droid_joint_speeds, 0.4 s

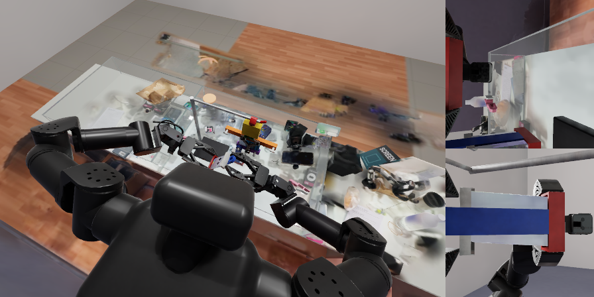R joints -54 -44 103 -90 114 55 -37, 338 45 230, -2 94 34, -100 -2 -1, 51. L joints -50 79 -77 -115 -134 5 43, 339 125 141, 3 -89 -45, 100 2 1, 68. Camera 22 -66 894, 46 21 -86, 41 -91 0

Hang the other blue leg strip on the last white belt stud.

[-0.05, -0.14, 0.01, -0.13, -0.04, -0.03, -0.03, 0.89, 0.00, 0.00, 0.00, 0.00, 0.00, -0.01, 0.00, 0.74]
